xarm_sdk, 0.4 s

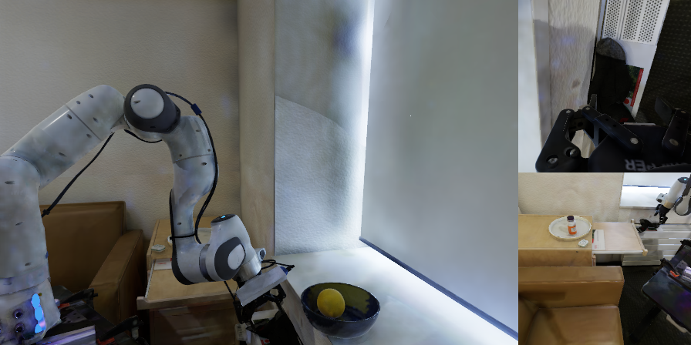R 495 -341 96, 30 -23 -92, -79 48 -38, 89. Camera -202 -839 644, 78 61 -13, 61 -79 2
arm.set_servo_cartesian([495.0, -340.7, 96.1, -157.7, -1.9, -122.2])
arm.set_gripper_position(848)

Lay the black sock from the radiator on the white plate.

arm.set_servo_cartesian([519.2, -362.7, 47.7, -156.3, -3.1, -121.8])
